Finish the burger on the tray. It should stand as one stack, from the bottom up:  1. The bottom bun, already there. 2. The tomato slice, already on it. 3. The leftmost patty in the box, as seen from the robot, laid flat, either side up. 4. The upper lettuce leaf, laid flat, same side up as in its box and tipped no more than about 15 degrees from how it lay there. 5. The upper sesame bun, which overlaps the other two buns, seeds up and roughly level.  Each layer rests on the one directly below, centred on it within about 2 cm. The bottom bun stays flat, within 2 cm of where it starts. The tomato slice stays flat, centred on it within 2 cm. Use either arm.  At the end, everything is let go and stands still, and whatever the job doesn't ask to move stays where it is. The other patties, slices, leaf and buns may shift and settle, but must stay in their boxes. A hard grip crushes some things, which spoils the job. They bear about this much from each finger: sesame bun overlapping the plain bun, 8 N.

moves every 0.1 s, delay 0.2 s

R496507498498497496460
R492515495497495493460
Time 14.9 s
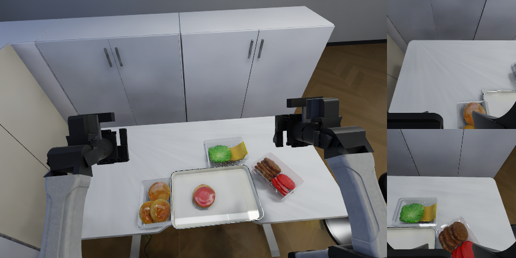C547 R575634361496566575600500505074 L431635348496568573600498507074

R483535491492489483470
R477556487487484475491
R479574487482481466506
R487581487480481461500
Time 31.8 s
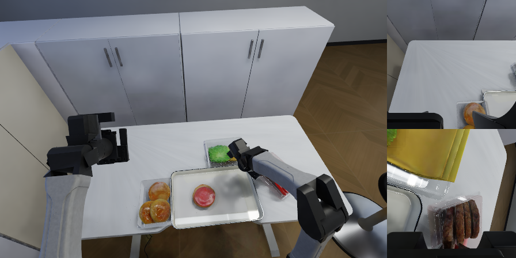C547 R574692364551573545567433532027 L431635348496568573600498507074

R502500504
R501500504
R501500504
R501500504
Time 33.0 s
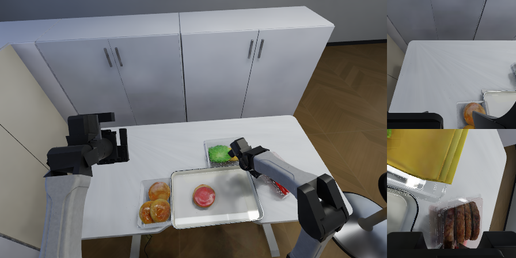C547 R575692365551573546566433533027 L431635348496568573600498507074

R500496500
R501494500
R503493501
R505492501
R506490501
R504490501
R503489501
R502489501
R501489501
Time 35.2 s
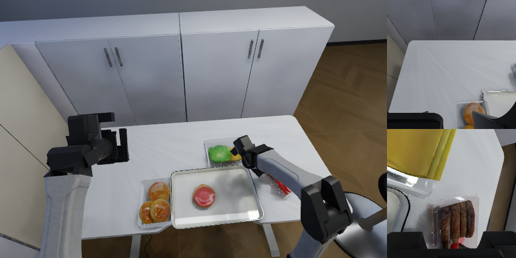C547 R577690365550573546567433533027 L431635348496568573600498507074

R497503500
R495504501
R494505501
R494505502
R493507502
R493507502500500499495
R494509501499500499495
R494509501
R495509501
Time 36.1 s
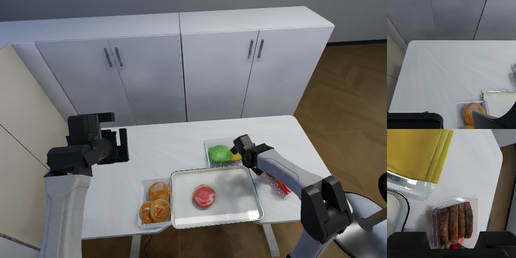C547 R577689366550573546567434532020 L431635348496568573600498507074

R495510500
R495511500
R496509500
R499506500
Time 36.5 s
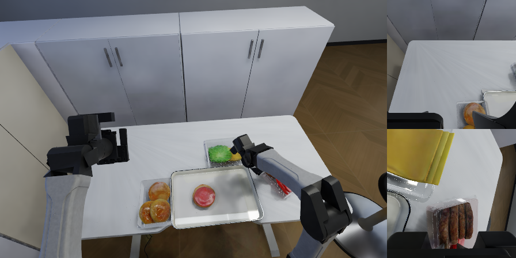C547 R576690366550573546567434533021 L431635348496568573600498507074

hold
hold
hold
hold
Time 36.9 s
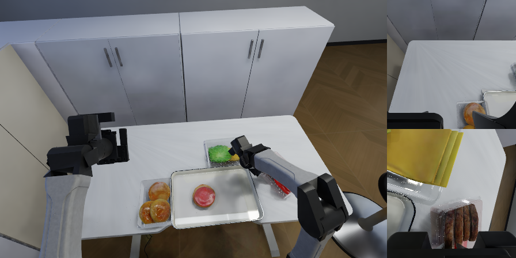C547 R575691366550574546567434533021 L431635348496568573600498507074

R500501499
R499502499
R499503499
R500503499
R501504499
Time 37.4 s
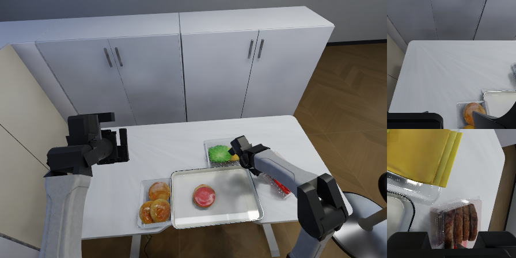C547 R575691366551573546567433533021 L431635348496568573600498507074

R502504498
R503505498
R504505497
R504505497
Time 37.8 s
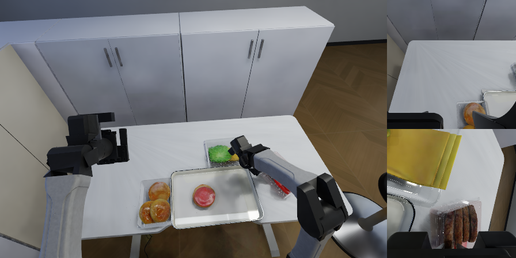C547 R575691367550573547567433532021 L431635348496568573600498507074

R504506496
R504505496
R504506496
R505506496
R504505496
R503505496
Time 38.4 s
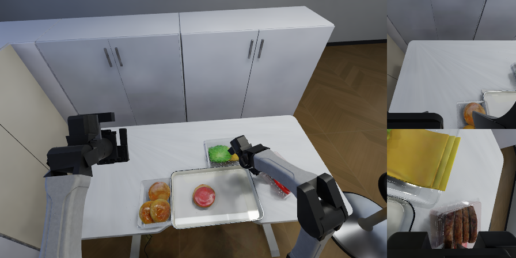C547 R575691367550573547567433531021 L431635348496568573600498507074

R502503498
R502502498
hold
hold
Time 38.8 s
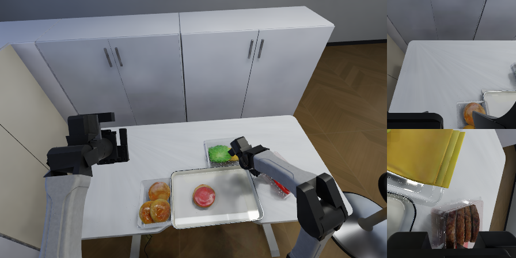C547 R575692366551573546567433533021 L431635348496568573600498507074

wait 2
R501500501
R502501501
R502502501
R503502502
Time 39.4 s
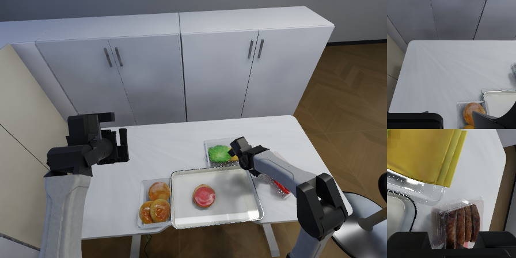C547 R575693366551573546566433533021 L431635348496568573600498507074

R502501502
hold
hold
hold
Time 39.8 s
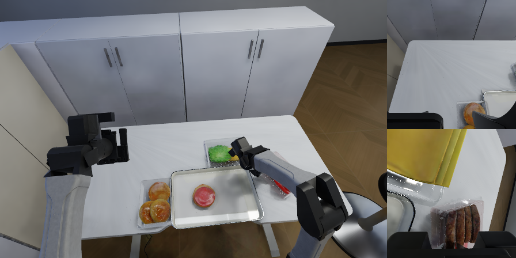C547 R576693366551573546566433533021 L431635348496568573600498507074

hold
hold
hold
hold
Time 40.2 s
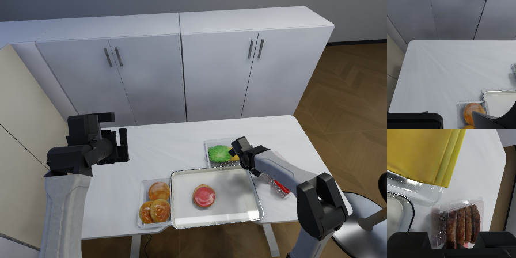C547 R576693367550573546567433533021 L431635348496568573600498507074

hold
R500500500500500500488
R500500500500500500488
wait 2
R500498500
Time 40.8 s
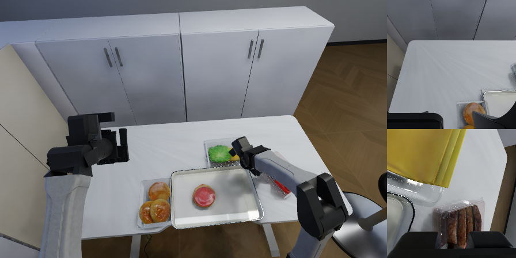C547 R576693367550573546567434533009 L431635348496568573600498507074

R500497499
R499496499
R498495499
R496494498
R495492497
R494491498
R493489499
R491488500
